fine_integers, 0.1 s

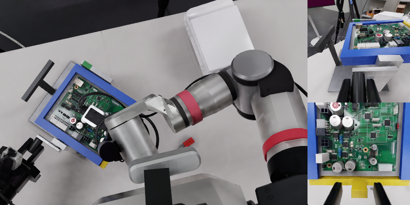R 227 52 207, 15 15 -98, 69 -73 0, 46. L 257 285 156, 64 -67 -37, -72 -69 0, 22. Camera 124 -9 1177, 17 -4 -98, -23 -97 0
22697,5150,20735,-28307,-11278,-2999,4634,25671,28543,15590,21011,-9001,14257,2197

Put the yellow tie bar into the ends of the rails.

22168,3360,24747,-28628,-10309,-2962,4756,25671,28543,15592,21020,-9006,14249,0
